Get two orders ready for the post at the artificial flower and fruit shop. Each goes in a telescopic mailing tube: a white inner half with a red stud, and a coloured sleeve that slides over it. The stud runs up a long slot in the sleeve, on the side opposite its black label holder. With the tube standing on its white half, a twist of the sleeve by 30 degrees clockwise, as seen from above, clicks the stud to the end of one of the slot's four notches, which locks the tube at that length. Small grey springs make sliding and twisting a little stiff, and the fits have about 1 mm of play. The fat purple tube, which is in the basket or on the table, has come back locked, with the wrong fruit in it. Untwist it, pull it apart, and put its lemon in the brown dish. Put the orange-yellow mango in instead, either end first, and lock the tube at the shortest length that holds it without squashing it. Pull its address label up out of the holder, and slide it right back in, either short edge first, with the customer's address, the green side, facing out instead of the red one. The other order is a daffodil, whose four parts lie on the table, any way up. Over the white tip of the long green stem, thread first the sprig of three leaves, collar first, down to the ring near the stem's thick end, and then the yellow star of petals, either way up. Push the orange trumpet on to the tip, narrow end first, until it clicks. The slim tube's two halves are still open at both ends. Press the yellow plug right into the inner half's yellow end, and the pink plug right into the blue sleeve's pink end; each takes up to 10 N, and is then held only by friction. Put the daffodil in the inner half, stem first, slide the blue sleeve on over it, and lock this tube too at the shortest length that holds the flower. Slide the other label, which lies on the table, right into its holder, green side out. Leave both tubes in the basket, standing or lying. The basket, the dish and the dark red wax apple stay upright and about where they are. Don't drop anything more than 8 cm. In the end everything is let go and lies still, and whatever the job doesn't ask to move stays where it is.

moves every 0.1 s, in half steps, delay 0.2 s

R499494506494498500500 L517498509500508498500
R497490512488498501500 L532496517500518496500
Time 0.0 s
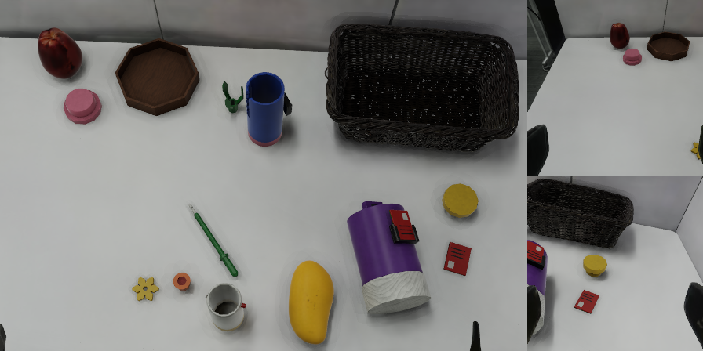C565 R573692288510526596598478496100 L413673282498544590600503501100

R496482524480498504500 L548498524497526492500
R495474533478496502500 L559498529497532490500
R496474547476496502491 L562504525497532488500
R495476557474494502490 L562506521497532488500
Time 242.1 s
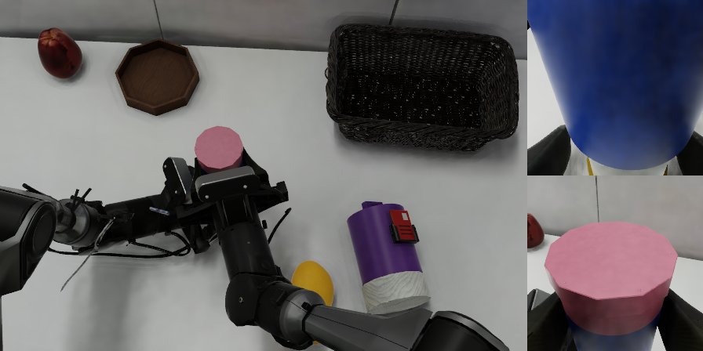C565 R481697346476526594597499525058 L485734345586538535538500407069

L469486485
L470482480
L476482482502502500500
L483484483
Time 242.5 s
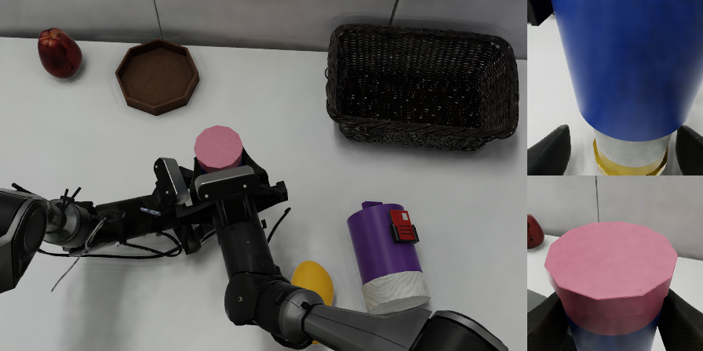C565 R481697346476525594597499525058 L480733344585539535538500408069

L487486483
L487486483
L489486483
L489486483
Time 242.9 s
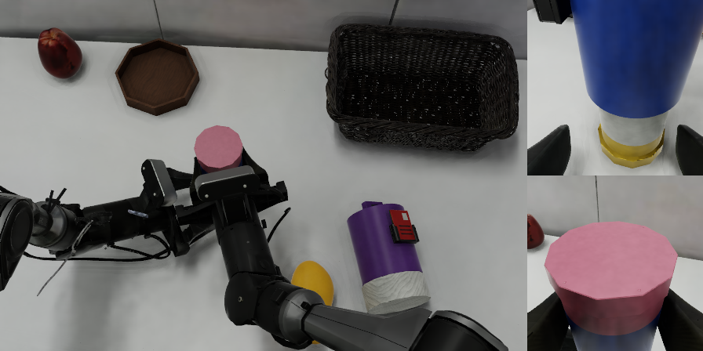C565 R481697346476525594597499525058 L477731342585539535538500408069

L491488487
L497490488
L501492490
L501492490
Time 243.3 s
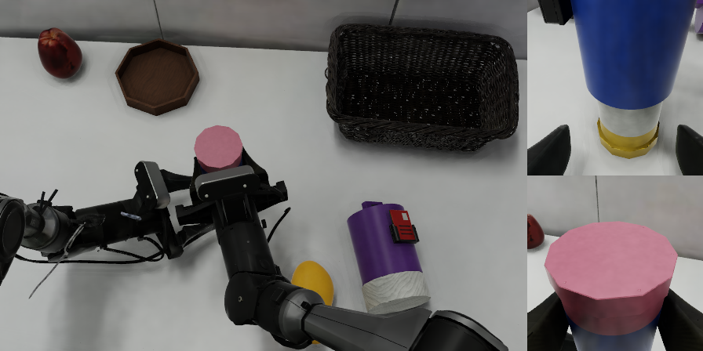C565 R481697346476526594597499525058 L475730342585539535538500408069

L501492490
L501494490
L501494492
L502496496
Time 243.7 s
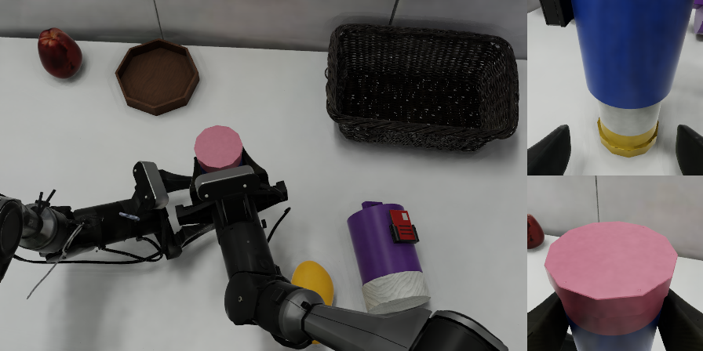C565 R481697346476526594597499525058 L475730341585539535538500407069

hold
hold
hold
hold
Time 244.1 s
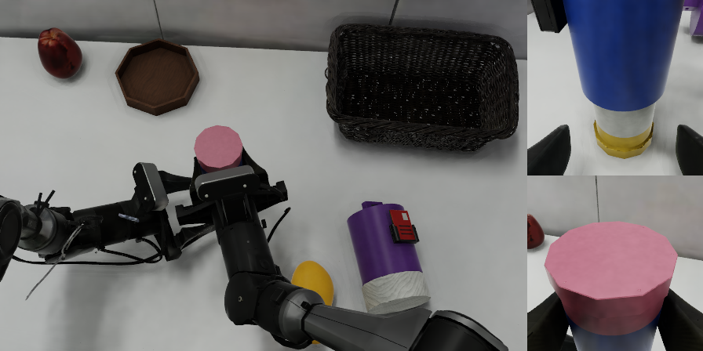C565 R481697346476526594597499525058 L475729341585539535537500407069

R502476500
R502452500
R516424505502502500490
R531396511508506501490
R562380527512514503490
R587380537512520503490
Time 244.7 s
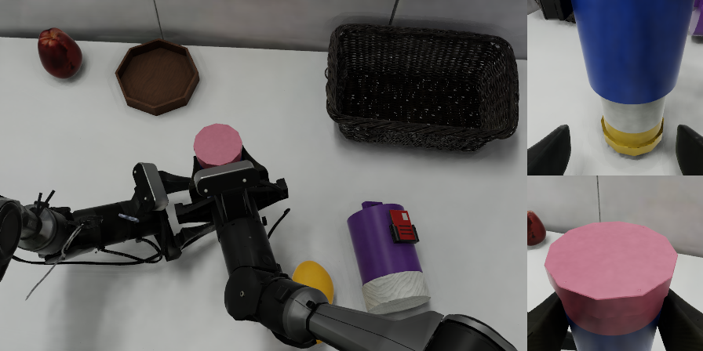C565 R482692346476529593597500525058 L475729341585539535537500407069

R595400536510520503490
R591418533508520501490
R581432527508518501490
R552452518506510500490
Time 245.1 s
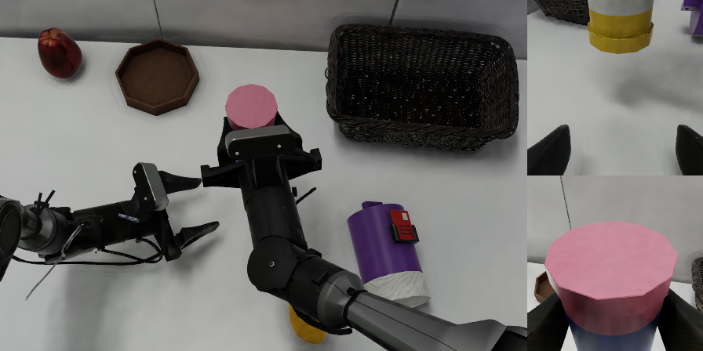C565 R496677352486524596599501514058 L475729341585539535537500407069

R554456518506510500490
R564452521506514500490
R574448524506516500490
R560454517506514500490
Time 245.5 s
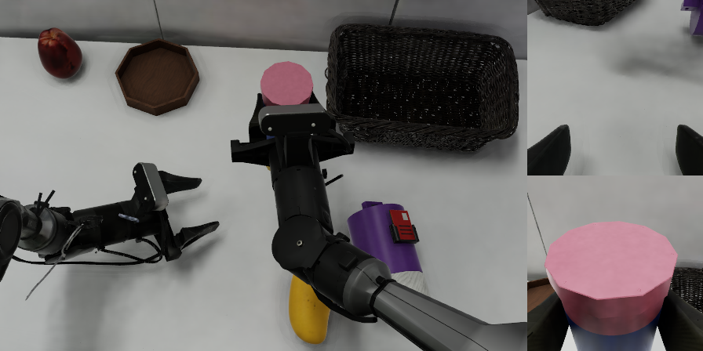C565 R505673356493524597600501507058 L475729341585539535537500407069

R562458519506514500490
R568460524504516500490
R579458528504518500490
R560460521506514500490
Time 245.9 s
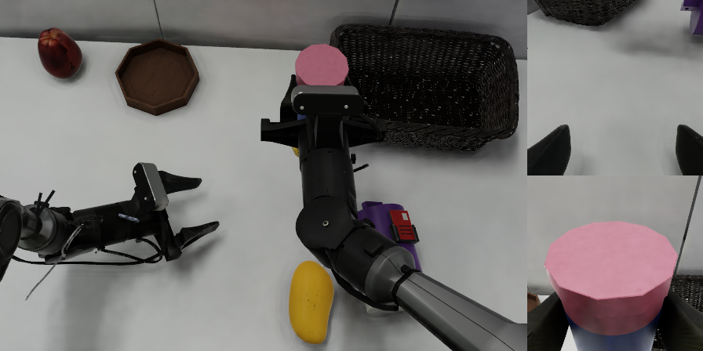C565 R516669360501524597600501499058 L475729341585539535537500407069

R562464521506514500490
R566468525504514500490
R577468530504516500490
R558470521504512500490
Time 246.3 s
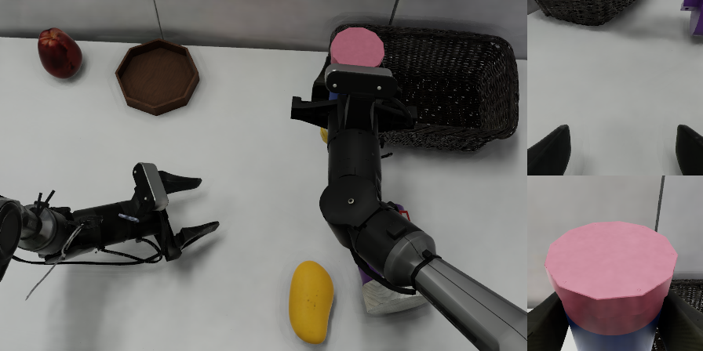C565 R527667364510524597599501490058 L475729341585539535537500407069

R558474523504514500490
R565476529502514498490
R573480536502516498490
R554486528502512498490
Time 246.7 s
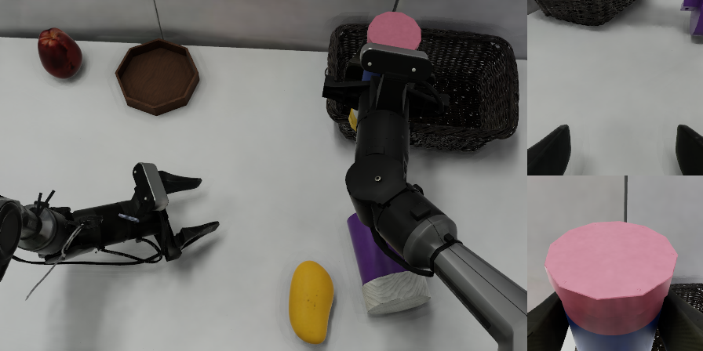C565 R537665369518524595598502481058 L475729341585539535537500407069

R556490527500512498490
R561492531500512498490
R569492536500512498490
R552490528502510496490
